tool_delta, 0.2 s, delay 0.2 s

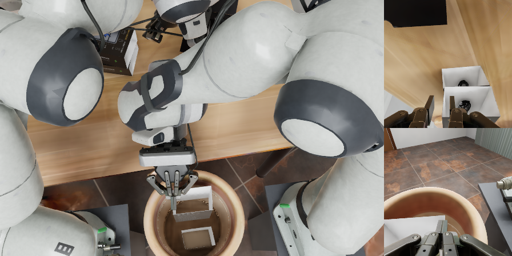R -46 917 103, 3 55 -83, -100 0 -3, 2. L -123 889 584, -55 83 11, -25 -3 -97, 26. Camera 1013, 0 95 31, 100 0 0

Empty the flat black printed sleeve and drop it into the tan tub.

R502500499500499500498 L500503501500500500501
